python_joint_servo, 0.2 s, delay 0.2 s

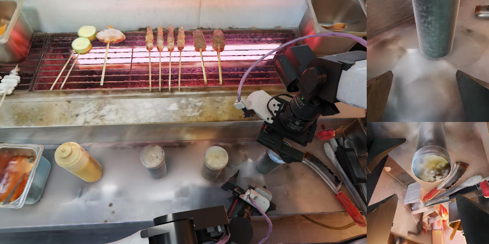R joints 12 95 61 -56 0 -47, 253 -263 203, -1 0 -100, 85 -52 -1, 80. L joints -80 170 80 86 -46 1, 209 -208 24, 83 -56 -5, -56 -83 -6, 87. Camera 59 9 708, 46 -2 -89, -2 -100 1
right.servo_j([0.209, 1.660, 1.066, -0.986, 0.002, -0.812])
right.gripper.move(0.080)
left.servo_j([-1.401, 2.964, 1.388, 1.507, -0.808, 0.009])
left.gripper.move(0.087)

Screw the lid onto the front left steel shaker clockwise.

right.servo_j([0.209, 1.644, 1.066, -0.986, 0.002, -0.812])
left.servo_j([-1.409, 2.923, 1.382, 1.517, -0.795, -0.022])
